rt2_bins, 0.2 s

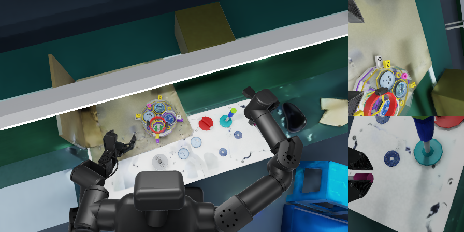R 471 -469 136, -13 -4 -99, 59 -80 -5, 17. L 366 217 179, 80 -13 -59, -16 -99 1, 108. Camera 76 -48 1329, 32 1 -95, 6 -100 1

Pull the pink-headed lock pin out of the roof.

0 125 111 89 119 134 124 255 128 128 128 128 128 128 0
